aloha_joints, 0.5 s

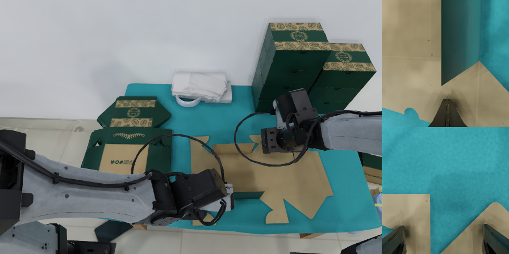R joints 19 96 44 -14 6 13, 330 -212 17, 41 4 -91, 9 -100 0, 67. L joints -69 97 43 -10 -18 24, 172 9 16, 43 -26 -86, -90 -8 -42, 0. Camera -22 6 623, 55 5 -83, 5 -100 -3
[-1.200, 1.701, 0.744, -0.178, -0.312, 0.417, 0.00, 0.338, 1.677, 0.766, -0.242, 0.099, 0.226, 0.69]

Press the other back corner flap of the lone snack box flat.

[-1.194, 1.727, 0.735, -0.169, -0.292, 0.413, 0.00, 0.377, 1.488, 0.720, -0.434, 0.091, 0.278, 0.48]
